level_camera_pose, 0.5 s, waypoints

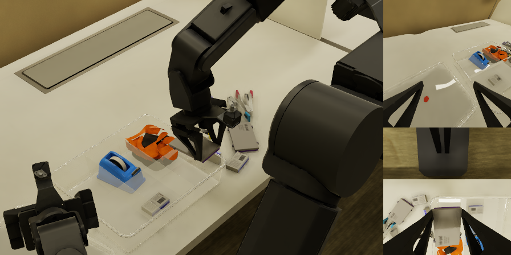R 27 834 954, 21 96 -20, -68 0 -73, 55. L -255 802 757, -33 47 82, 93 0 37, 99. Camera 949, 0 63 77, 100 1 0
R507708488521596480432500427055 L436700439467547582593500537099

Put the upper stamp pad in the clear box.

R506712488521596480432500427043 L436700439467547582593501537099
